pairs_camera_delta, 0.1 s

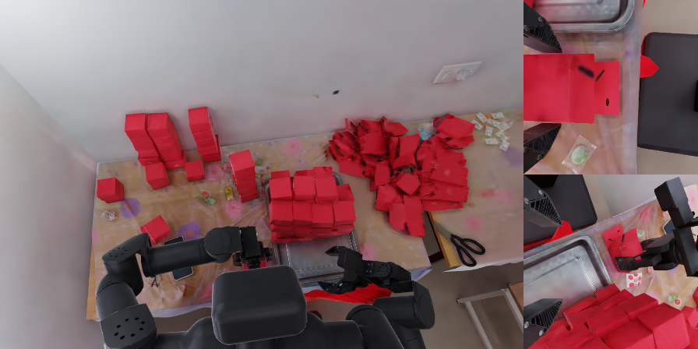R 192 287 1065, -59 15 79, 32 -86 40, 90. L -27 304 1201, 2 43 90, -99 16 -5, 90. Camera 1245, -2 -43 -90

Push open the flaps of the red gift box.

R: position x=+0 y=+0 z=+0 rotation rx=+0.0 ry=+0.1 rz=+0.1 grip=-1 | L: position x=+0 y=-10 z=-20 rotation rx=+0.0 ry=+0.1 rz=+0.0 grip=+1
